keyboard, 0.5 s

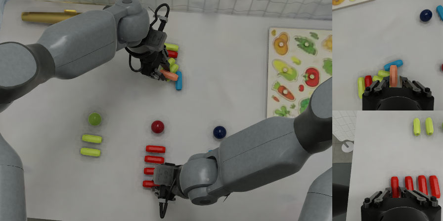R -32 1314 117, -36 93 3, 8 0 100, 17. L 0 1300 409, 33 94 -12, -35 0 -94, 27. Camera 1331, 0 97 23, 100 0 0

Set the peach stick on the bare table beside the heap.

R> r10 z15 L> r5 x27
